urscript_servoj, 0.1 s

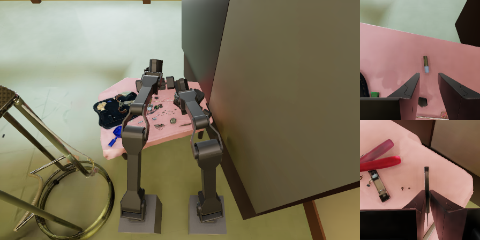R joints 13 116 85 -40 23 48, 456 -101 56, 39 -31 -87, -62 -78 0, 4. L joints -6 134 114 -31 -9 -12, 600 104 77, 62 10 -77, 16 -99 0, 22. Camera -84 -38 873, 51 1 -86, 1 -100 -1
servoj([0.2350, 2.0230, 1.4908, -0.6978, 0.3979, 0.8327]) # right
rq_move(245) # right
servoj([-0.1099, 2.3420, 1.9854, -0.5462, -0.1658, -0.2074]) # left
rq_move(191) # left

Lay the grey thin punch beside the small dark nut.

rq_move(255) # right
servoj([-0.1139, 2.3628, 2.0226, -0.5603, -0.1721, -0.2275]) # left
rq_move(190) # left
